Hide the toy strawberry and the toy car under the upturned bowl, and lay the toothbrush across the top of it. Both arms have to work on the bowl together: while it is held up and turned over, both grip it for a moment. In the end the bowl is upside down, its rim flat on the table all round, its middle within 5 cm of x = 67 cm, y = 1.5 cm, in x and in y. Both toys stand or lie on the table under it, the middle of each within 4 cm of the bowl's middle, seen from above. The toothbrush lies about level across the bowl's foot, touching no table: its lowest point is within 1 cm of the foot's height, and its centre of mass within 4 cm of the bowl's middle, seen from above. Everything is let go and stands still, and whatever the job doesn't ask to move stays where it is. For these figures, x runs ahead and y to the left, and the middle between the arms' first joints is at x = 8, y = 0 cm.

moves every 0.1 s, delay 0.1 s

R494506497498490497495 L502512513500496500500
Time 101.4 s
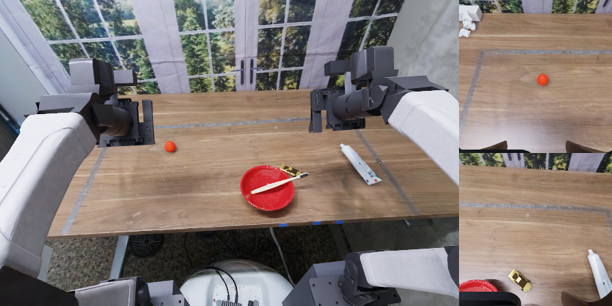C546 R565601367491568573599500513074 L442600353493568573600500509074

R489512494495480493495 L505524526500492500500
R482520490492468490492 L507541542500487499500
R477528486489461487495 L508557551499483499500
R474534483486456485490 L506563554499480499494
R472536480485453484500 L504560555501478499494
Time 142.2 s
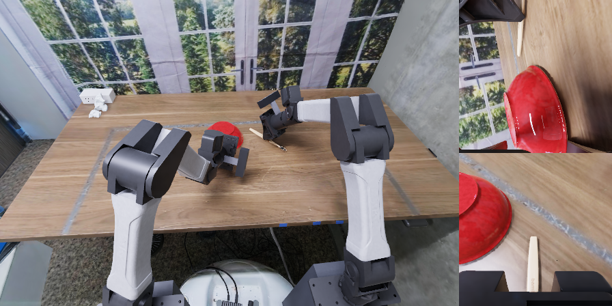C546 R536652416450572549571502571011 L488646400529544585484590459074

R445426500504501501490 L469474465495487487500
R432436497503501502490 L459459461494481480500
R429450494501503501490 L452451461494476476500
R432462494498504501490 L449452461494474475500
R444481497496506500490 L457469464492478478500
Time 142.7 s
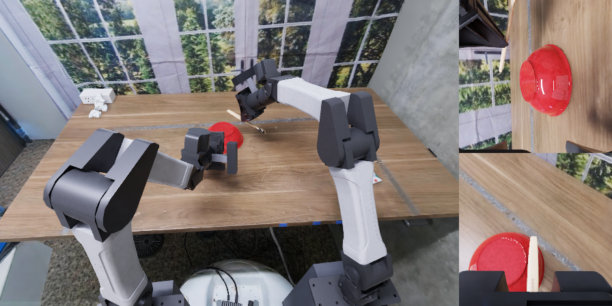C546 R506627417446565553568497573011 L474628387521539590511590458074

R456499496494506498490 L464488465489482482500
R476517494492506497490 L473504470487487487500
R489524495493505497490 L479510473487489490500
R500524497495505498490 L487513479489493493500
R505519501498504499490 L492512484492495495500
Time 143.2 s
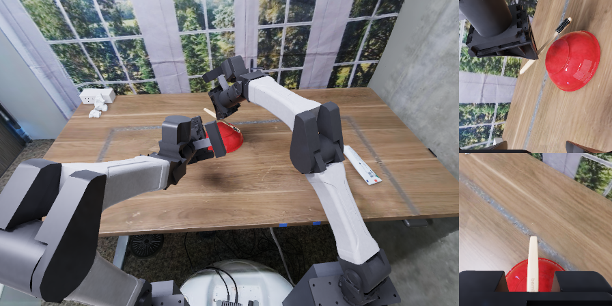C546 R491631415448569551570500571011 L465621380513541590532584457074

R505511503 L495510488494497497500
R503500504 L495509490495498498500
R500489507503501502490 L496506491496498498500
R500488507503501502490 L496505492496498498500
R501489506503501502490 L497504493497499499500
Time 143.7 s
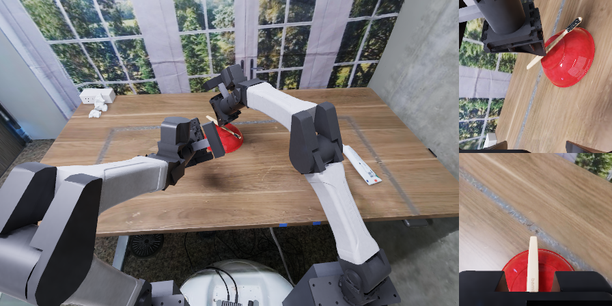C546 R492636414451571550571500570011 L464623378512544589535582455074

R501489506503501502490 L498502496
R500490505 L499501498
R501491504
R501492503
R502492503
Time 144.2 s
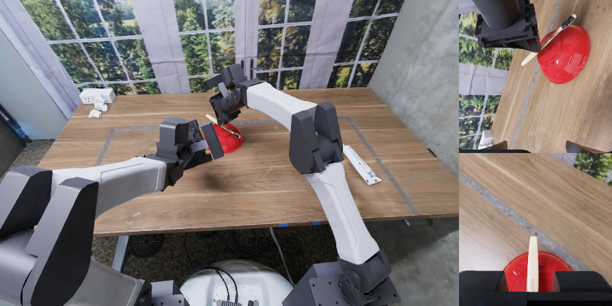C546 R491636415450570551572500570011 L463624377511546588536581453074

R502493502
R501493502
R500493501
R499493501
R499494500
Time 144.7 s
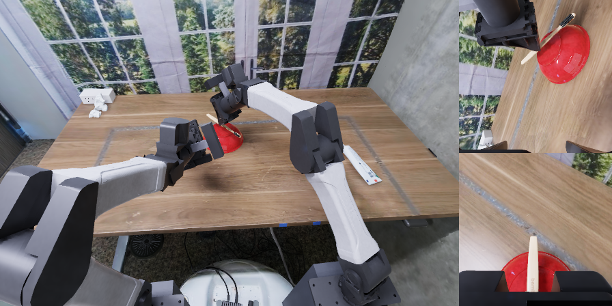C546 R492635416450570552572500569011 L463624377511546588536581453074

R499495500
R500497499
R500497499
R500497499
R500497499
R500498499
hold
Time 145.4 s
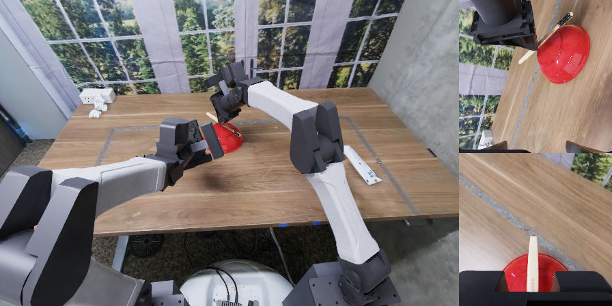C546 R492634416450569552572500569011 L463624377511546588536581453074

hold
R500502499
R500503499
R500503499
R500511501
R500519502
R501524503499500499517
R502528503498500499517
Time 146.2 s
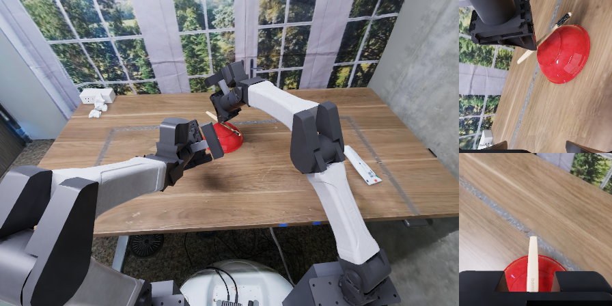C546 R492635416450568553572500569011 L463624377511546588536581453074

R501520503499500499516
R501516503
R505496495
R510476489497500498500
R518469474497500498500
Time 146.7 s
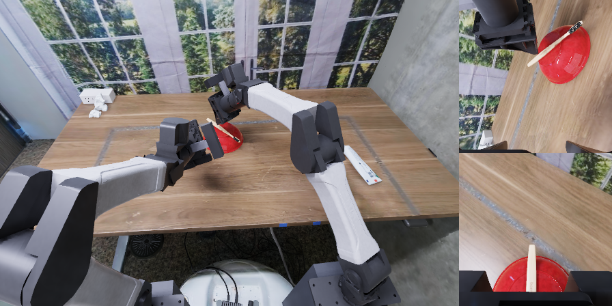C546 R492634416450569553572500569027 L463623377511546588536581453074

R525463462
R527469460
R523479467
R515495480
R512509484
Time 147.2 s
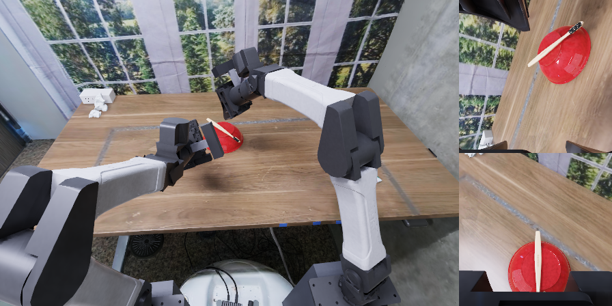C546 R501617402449567554572499569027 L463623377511546588536581453074

R508516491497499498500
R505515496497499498500
R502511500
R501509500
R501509500
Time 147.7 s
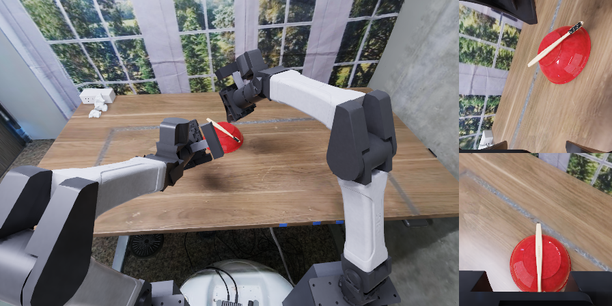C546 R502619400450569553573500569027 L463623377511546588536581454074

R501509500
R501509500
R501509499
R500509499
R500508499
R500506500
R500505500
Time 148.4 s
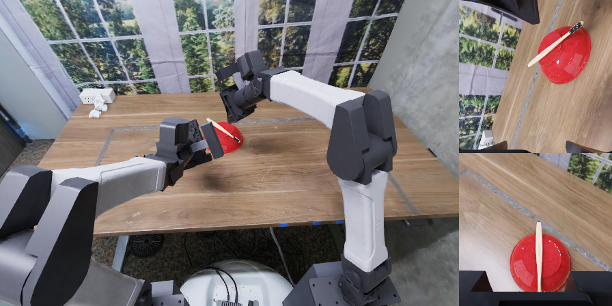C546 R503619400450569552572500569027 L463623377511546588536581454074

R500505500
R500505500
R500504501
R499503501
R499503501
R499502501
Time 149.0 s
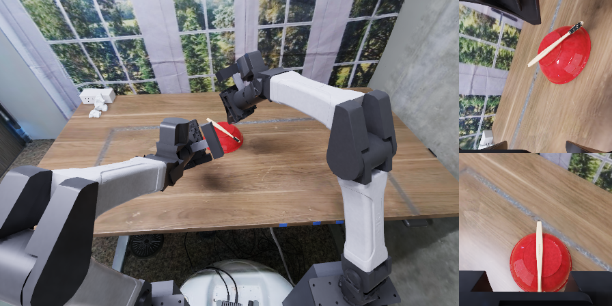C546 R503621400450570552572500570027 L463623377511546588536581454074

hold
R500498500
R500498500
R500498500
R500498500
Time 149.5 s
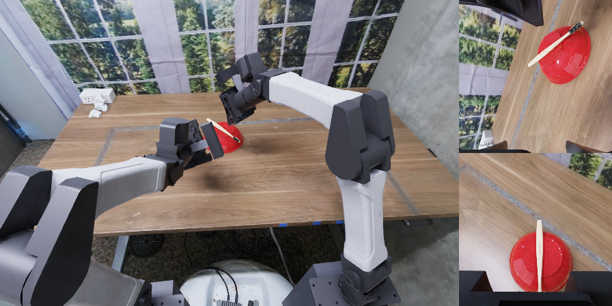C546 R503621400450570551572500570027 L463623377511546588536581454074

R500498500
R500498500
R500498500
R500498500
hold
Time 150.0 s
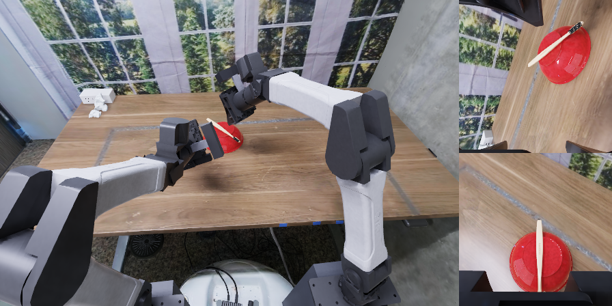C546 R503621400450570551572500570027 L463623377511546588536581454074

hold
hold
hold
hold
hold
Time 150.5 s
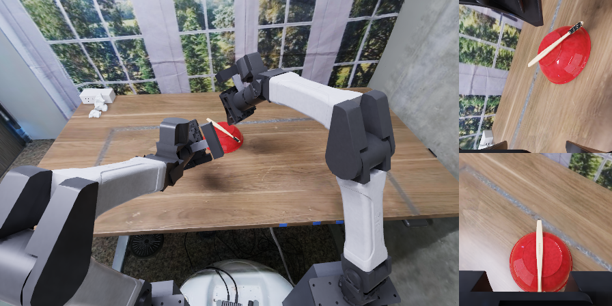C546 R503621400450570551572500570027 L463623377511546588536581454074

done
